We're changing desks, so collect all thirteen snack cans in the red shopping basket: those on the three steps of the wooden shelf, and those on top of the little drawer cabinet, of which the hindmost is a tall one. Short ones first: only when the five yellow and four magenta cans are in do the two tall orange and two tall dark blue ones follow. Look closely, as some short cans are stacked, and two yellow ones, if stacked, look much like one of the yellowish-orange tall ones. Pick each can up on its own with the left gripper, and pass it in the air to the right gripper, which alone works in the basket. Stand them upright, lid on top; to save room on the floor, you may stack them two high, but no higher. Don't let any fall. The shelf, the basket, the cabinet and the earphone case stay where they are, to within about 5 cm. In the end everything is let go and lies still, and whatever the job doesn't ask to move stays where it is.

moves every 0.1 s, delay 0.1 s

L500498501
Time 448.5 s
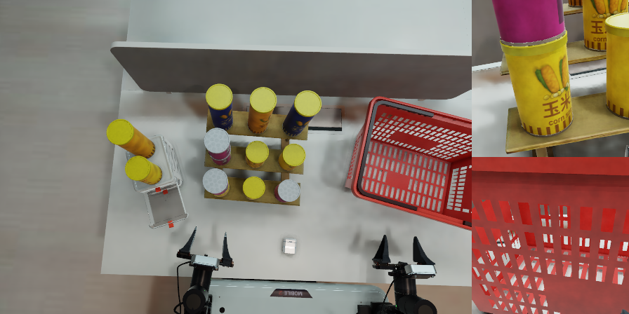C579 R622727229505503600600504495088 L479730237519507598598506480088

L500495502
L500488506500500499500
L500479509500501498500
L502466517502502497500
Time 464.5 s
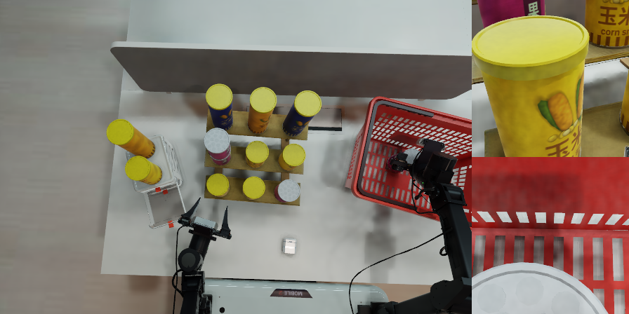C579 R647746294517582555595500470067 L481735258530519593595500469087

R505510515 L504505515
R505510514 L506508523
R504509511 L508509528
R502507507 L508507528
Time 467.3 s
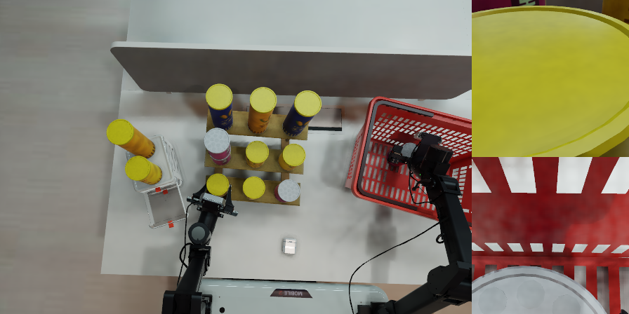C579 R649751300518582555595500470087 L486742275530518593595500469066

R497478491500498500500 L501491497
R495465488501496500500 L501487495500501500490
R490454482501492500500 L505486488499505500490
R486451476500489501500 L509487481499508500490
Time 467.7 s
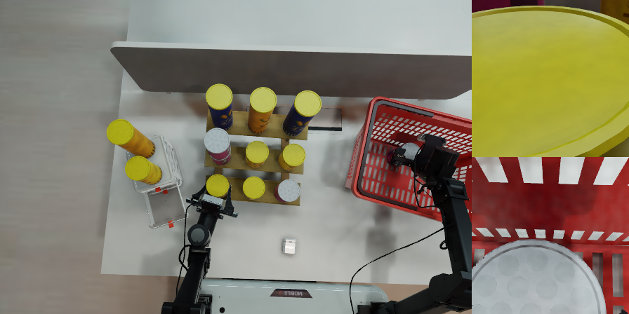C579 R647743296516582555596500472087 L486738273531518593595500469066

R479447468499484502500 L518488471499514500490
R472444463498480502500 L522488464500517500490
R463446461497475503500 L531486459500521500490
R458449459497473504500 L537486457500524500490
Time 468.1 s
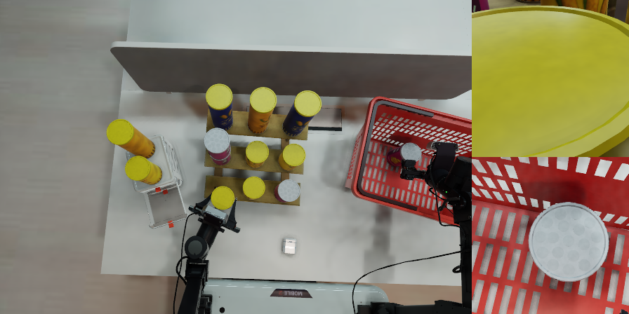C579 R638719283500583556600502496087 L493731260548517586587499452066

R453456456497471504500 L543487459500526501490
R450460454498469503500 L546488460499527501490
R448467452498467501500 L548487463499527501490
R447473450498466500500 L548484465500527501490
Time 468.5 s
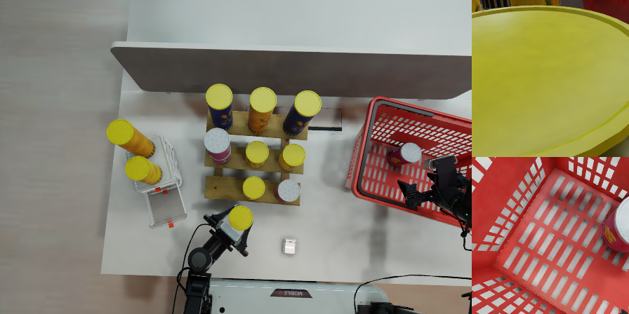C579 R620703268477584550594506532087 L510725245573517566567499426066

R447481450498465499500 L548483466501527501490
R448486450499464499500 L548482466501526501490
R449490451500463499500 L548482467501526501490
R450492452500464499500 L548483468501525501490
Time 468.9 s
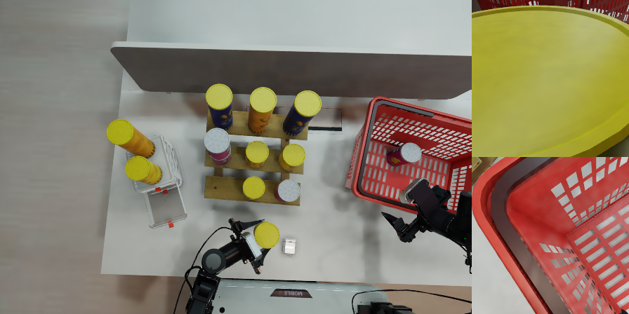C579 R601697250460585534571505570087 L528719233591517539539500408066

R450495453501464499500 L549482473500524501490
R451497454501464500500 L549482477500522501490
R448499458501464501500 L544485484500518501490
R445502460501465502500 L539488489500514501490
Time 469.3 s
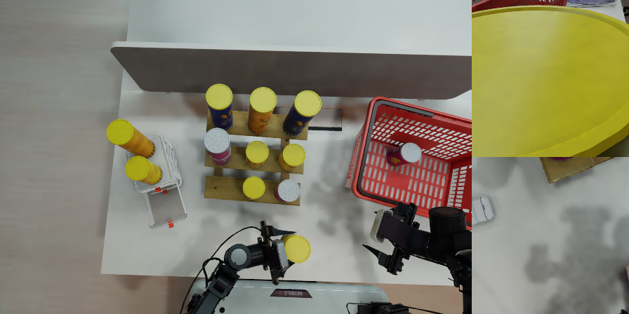C579 R581695233450585515533503594087 L547713225598518512513499401066

R444504467501470503500 L531492493500509500490
R445507474501475503500 L526495495500506500490
R452509485501485503500 L518497499
R458510492500492503500 L512496501
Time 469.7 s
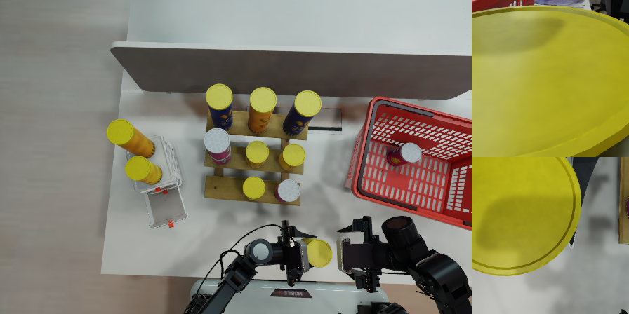C579 R563697224446584500502501600087 L556712223598520504504498400066

R471508498 L506496501
R480507500 L503495500
R491503500 L502495500
R496501500 L501495499
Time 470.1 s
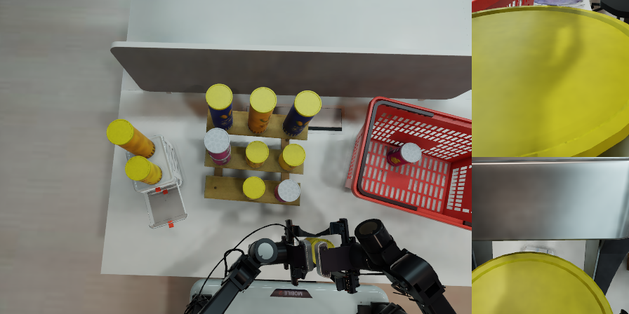C579 R553700222445583498497501600087 L558713223598520504504498400066

L501495499
L501495500
L501496500
L501497499
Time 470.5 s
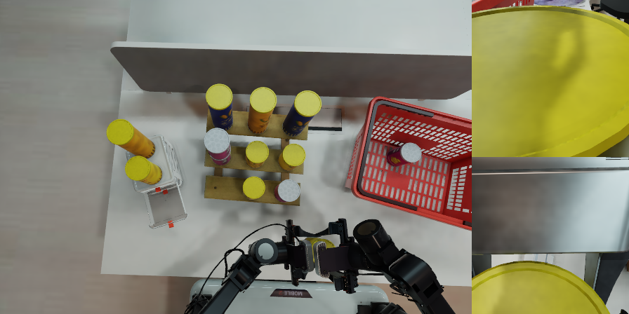C579 R553700222445583498497501600087 L559712223598519504504499400066

hold
hold
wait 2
R500500500500500500460
R500500500500500500460
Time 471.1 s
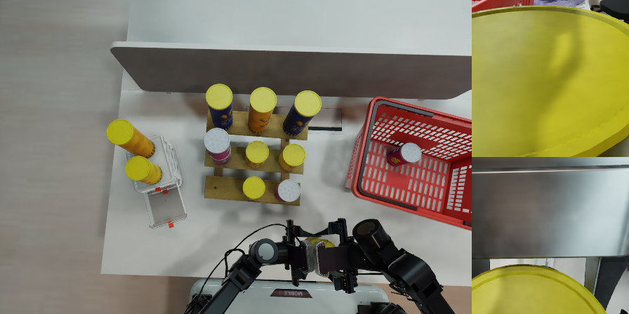C579 R553701222445583498497501600074 L559711223598519504504499400066

R500500500500500500460
R500500500500500500460
R500500500500500500460
R500500500500500500460
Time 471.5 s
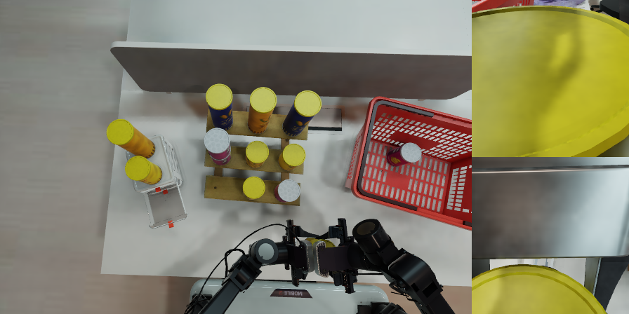C579 R553701222445583498498501600067 L559711223598519504504499400066

hold
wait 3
L500500500500500500522
L500500500500500500522
L500501500500500500518
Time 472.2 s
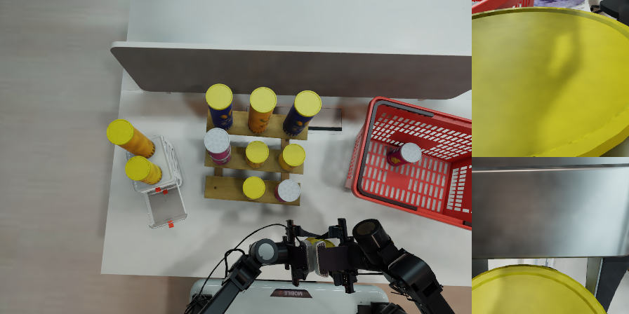C579 R553701222445583497498501600067 L559711223598518504504500400084

L499503500
L499503500
L499503500
L499503500
L500502500
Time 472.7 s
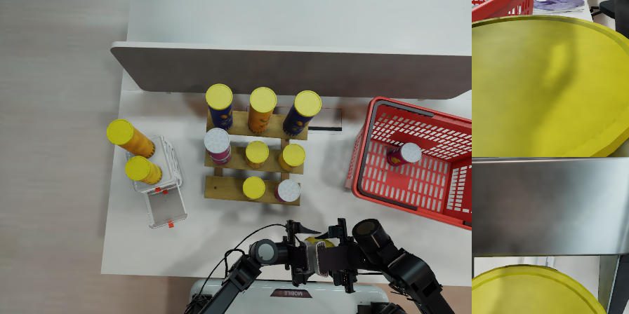C579 R553701222445583497498501600067 L559711223598518503504500400087

hold
R504497500 L497500501
R509494500 L493499501
R519488503500503500490 L485498500
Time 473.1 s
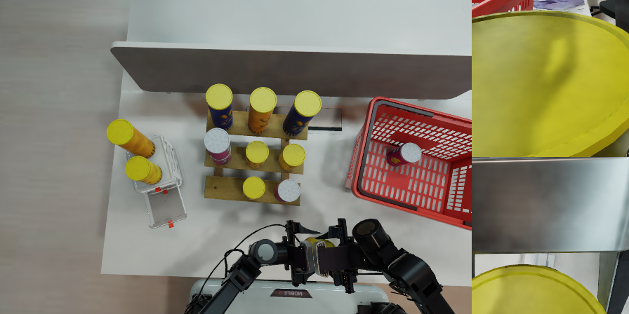C579 R554700223445584498498502600067 L558711223598518504504499400087

R527483504500506500490 L479498499
R537477509501513501490 L472498499500500500500
R544474513501519501490 L467499499500499501500
R548471527504524503490 L463503502500495501500
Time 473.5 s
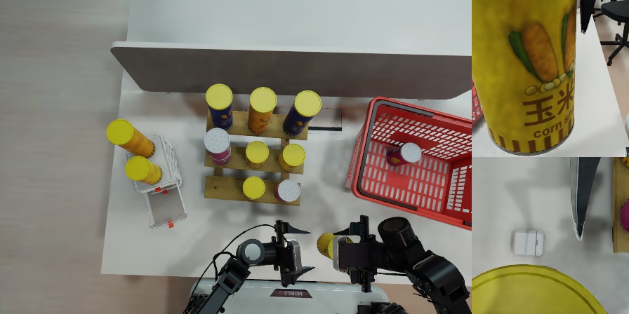C579 R567692227445583508514500599067 L548709223598518506506499400087

R549471537506527503490 L462507505500491500500
R546474547508525504490 L461514513500484500500
R544478553509523504490 L461517519500479500500
R541486558508521504490 L464519526501475500500
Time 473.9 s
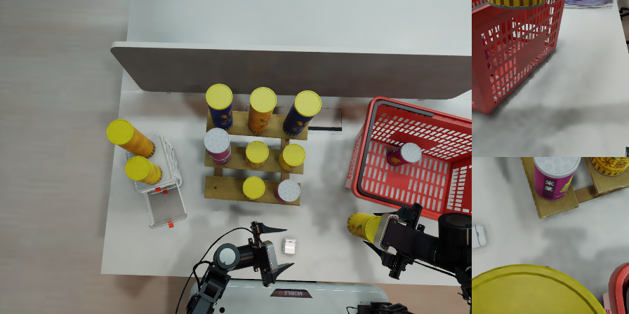C579 R583683241448579532543492590067 L534712226596517520521500402087

R540489560508520504490 L466519529501474500500
R536500557506517502490 L468520530501473500500
R533509553504515501490 L469520530501472500500
R530520550501513500490 L469520531501472499500
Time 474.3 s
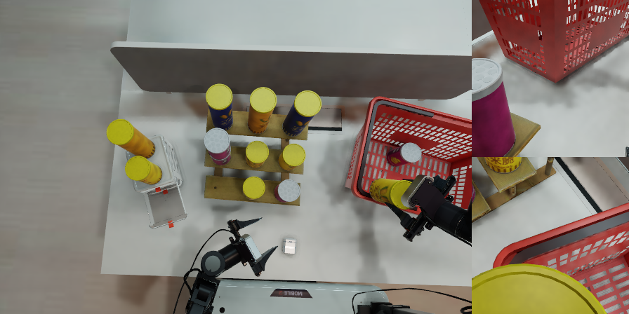C579 R599682263456575550565488575067 L522721236585518550551500414087

R529527549499512500490 L468519531501472499500
R528538548497512500490 L470517529500474499500
R527546546495512500490 L472514527500476499500
R524552543495512500490 L478512524501480500500
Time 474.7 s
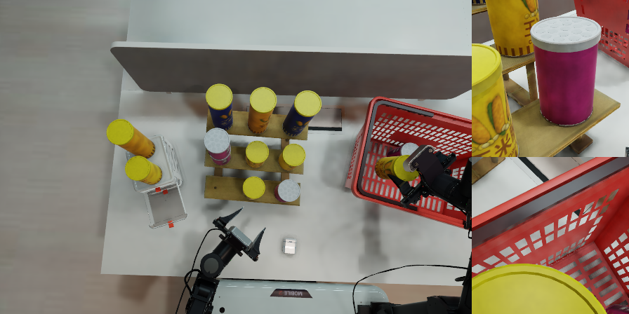C579 R610698282465578551577492564067 L510730247561519577578499437087

R523556541495511500490 L482511521501483500500
R520556539496510500490 L489507518501489499500
R519558539497510501490 L496504515501493499500
R514556536498509501490 L500501511501496500500
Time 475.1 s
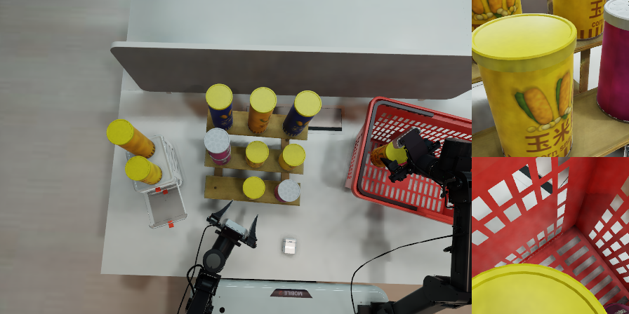C579 R618722296471583548584498554067 L506735254550520585586499450087

R511555535499509501490 L500498509
R507545528500507501490 L500498506
R505537523501506501490 L500498503
R504522514501503500490 L499498502
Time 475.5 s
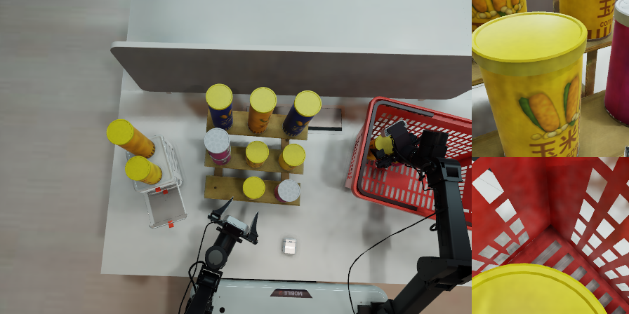C579 R621743305474584547589502546067 L506735256548520585587500451087

R503514509 L499498502
R501505505 L499498502
R501500504 L499498502
R501498502 L499498502
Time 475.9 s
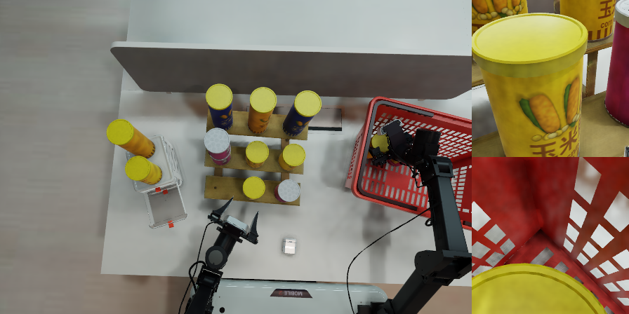C579 R621747307475584547589502545067 L506735256548519586587500451087

R501498502
R501498502
R501498502
R501498501
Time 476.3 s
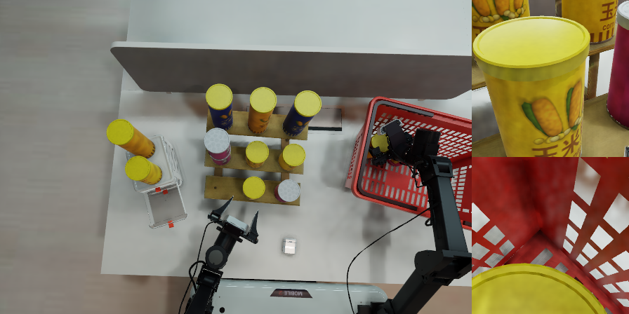C579 R621747307475584548589501545067 L506735256548519586588500452087

hold
hold
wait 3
R500501500 L502502503
R500503500 L504503506
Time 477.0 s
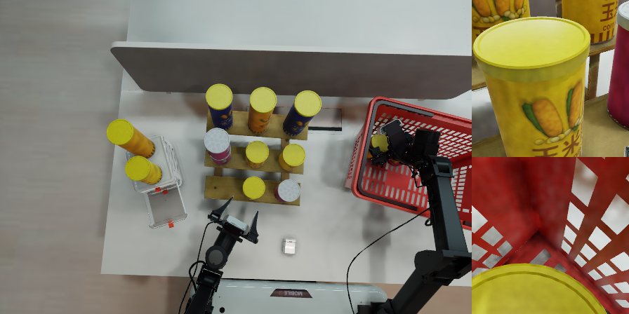C579 R621747308475584548589501545067 L506735256547519586588500452087

R501505500 L508507515
R501507501 L513509523
R500506501 L516511529
R500504501 L518510531
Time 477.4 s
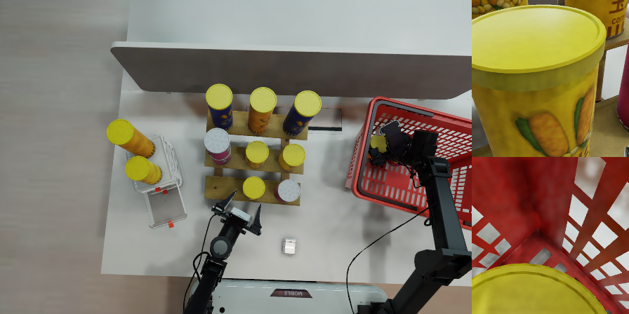C579 R621750308475584548589501545067 L511739265547520586588500452087

R500503500 L513507523
R500503499 L509504515
R500503499 L505502507
R500503499 L502501501
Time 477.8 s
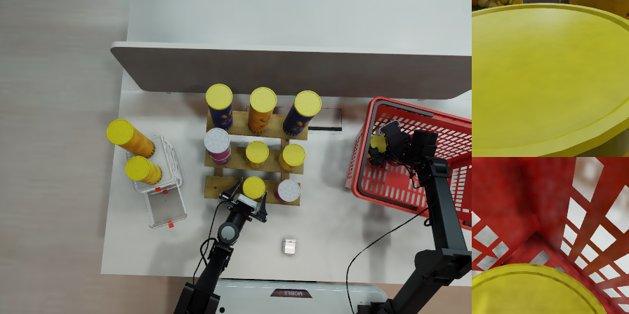C579 R621750308475584549589500545067 L514742272547519586588500452087

R500503499
R500503499
R500503499
R500502499
R500502499
R500502499
R500502499
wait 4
R500501499500501500522 L500500500500500500460
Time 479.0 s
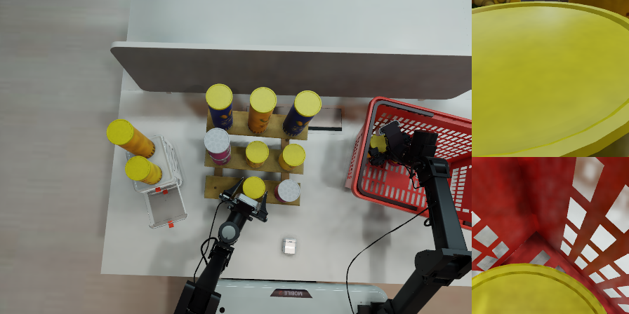C579 R621750308475584549589500545067 L515742272547519586588500452087

R500501499500501500522 L500500500500500500460
R500501500500500500518 L500500500500500500460
R501497502 L500500501500500500460
R501497502 L500500501500500500460
